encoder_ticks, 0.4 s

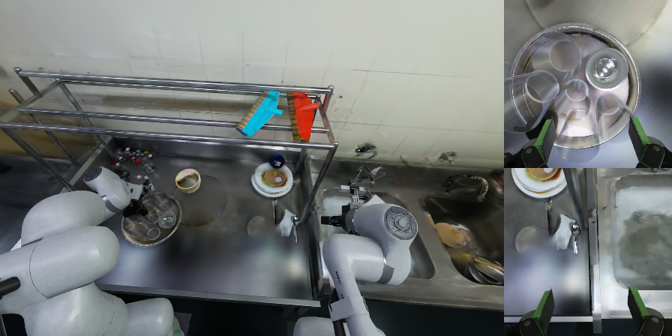R joints -2 -63 -7 -160 -3 125 -6, 348 -351 398, 48 1 -88, 1 -100 0, 87. L joints 16 -2 11 -139 -18 142 86, 475 504 185, 20 -12 -97, -71 -70 -6, 88. Camera -40 -49 1096, 67 3 -74, 6 -100 2
2020,1329,1972,223,2016,3472,1985,87,2225,2027,2172,471,1848,3668,3029,88

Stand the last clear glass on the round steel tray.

2020,1329,1972,223,2016,3472,1985,88,2257,1862,2199,316,1815,3702,3000,87
